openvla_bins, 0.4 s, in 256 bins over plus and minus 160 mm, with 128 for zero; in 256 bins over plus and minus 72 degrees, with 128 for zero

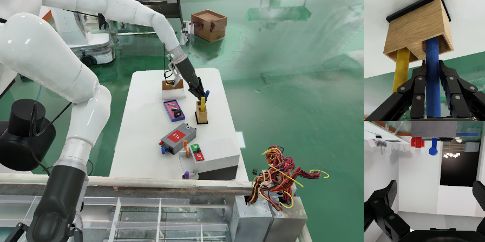R -262 304 443, -9 83 -55, 100 7 -4, 99. L 111 -103 1330, 49 77 40, 36 -60 71, 18. Camera 876, -1 -77 -64

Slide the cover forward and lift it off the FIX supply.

130 101 164 155 128 133 254 128 128 128 128 128 128 0
